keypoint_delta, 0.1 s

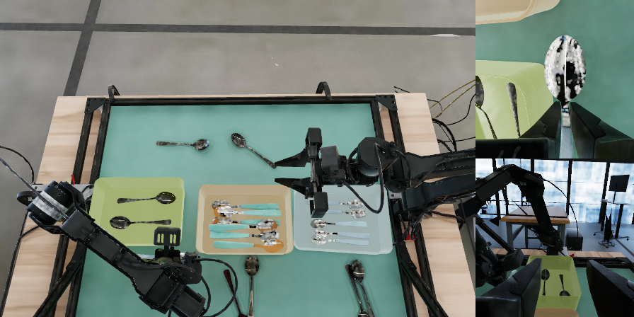R 75 717 295, -100 0 1, 1 0 100, 33. L -194 940 151, -7 91 41, -7 40 -91, 7. Camera 1016, -2 91 42, 100 2 0

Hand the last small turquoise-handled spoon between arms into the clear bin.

R500500500499499495499499504 L499486500504498506503503493
